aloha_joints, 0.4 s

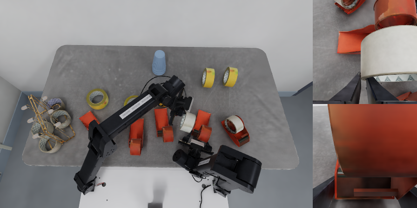R joints 60 95 10 26 72 58, 236 -224 28, 89 -34 -29, -35 -93 2, 69. L joints -48 126 123 -59 25 60, 306 -136 164, -5 -60 -80, -92 33 -19, 6. Camera 0 1 907, 42 -1 -91, 1 -100 1
[-0.836, 2.205, 2.148, -1.026, 0.430, 1.042, 0.07, 1.039, 1.667, 0.176, 0.457, 1.259, 1.013, 0.78]

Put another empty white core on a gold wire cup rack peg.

[-0.753, 2.269, 2.432, -1.304, 0.348, 1.071, 0.00, 0.980, 1.751, 0.243, 0.574, 1.251, 0.907, 0.66]
